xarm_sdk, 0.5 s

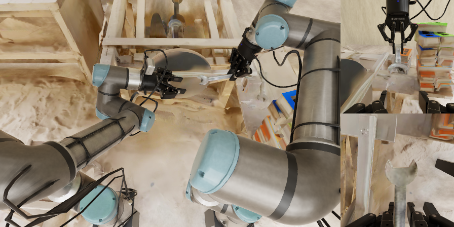R 446 -236 345, -3 21 -98, -99 -16 0, 25. L 405 -35 336, 16 -91 -38, -99 -17 -1, 54. Camera -106 14 937, 54 -1 -84, -1 -100 0
right.set_servo_cartesian([446.0, -236.2, 345.5, -179.9, 12.3, -80.5])
right.set_gripper_position(239)
left.set_servo_cartesian([404.7, -34.7, 336.0, -178.5, -67.7, -81.5])
left.set_gripper_position(527)

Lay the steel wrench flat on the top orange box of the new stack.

right.set_servo_cartesian([490.6, -400.7, 375.7, -180.0, 12.0, -86.1])
right.set_gripper_position(98)
left.set_servo_cartesian([403.8, -30.0, 336.4, -178.6, -67.6, -81.4])
left.set_gripper_position(531)
